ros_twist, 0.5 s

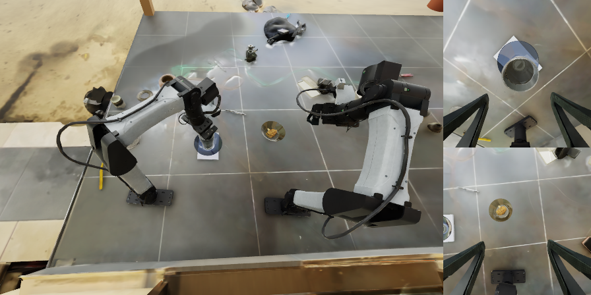R 275 -357 304, 46 0 -89, 2 -100 0, 98. L 266 96 186, 11 -8 -99, -63 -77 -1, 98. Camera -95 1 750, 45 1 -89, 7 -100 3

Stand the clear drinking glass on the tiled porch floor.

right_twist: {linear: {x: 0.000, y: 0.000, z: 0.000}, angular: {x: 0.00, y: 0.00, z: 0.00}}
right_gripper: {position: 0.098}
left_twist: {linear: {x: 0.014, y: -0.014, z: -0.029}, angular: {x: 0.08, y: 0.09, z: -0.01}}
left_gripper: {position: 0.098}
